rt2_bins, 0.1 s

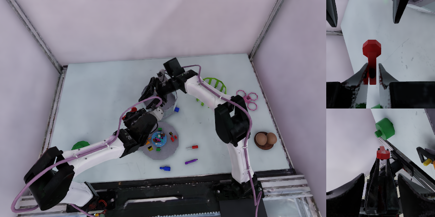R 367 63 176, -5 86 -50, -29 -50 -82, 46. L 328 131 146, 89 10 -43, -34 -48 -81, 11. Camera -91 5 923, 49 -2 -87, -7 -100 -1

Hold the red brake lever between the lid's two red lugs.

0 128 128 128 128 128 128 111 128 127 128 128 128 128 255
